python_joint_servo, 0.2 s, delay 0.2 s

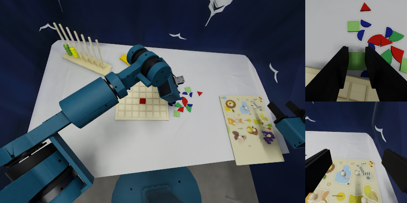R joints 69 -90 76 116 -31 -30 -152, 378 -429 129, 93 -2 -37, -2 -100 -1, 72. L joints -122 -104 148 -65 -36 63 29, 510 -67 39, 6 -57 -82, -99 -11 0, 23. Camera 255 131 583, 35 -16 -92, -12 -99 12
right.servo_j([1.196, -1.569, 1.333, 2.030, -0.535, -0.524, -2.650])
right.gripper.move(0.072)
left.servo_j([-2.136, -1.813, 2.577, -1.139, -0.635, 1.097, 0.510])
left.gripper.move(0.023)

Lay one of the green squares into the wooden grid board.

left.servo_j([-2.109, -1.795, 2.529, -1.199, -0.634, 1.154, 0.559])
left.gripper.move(0.021)
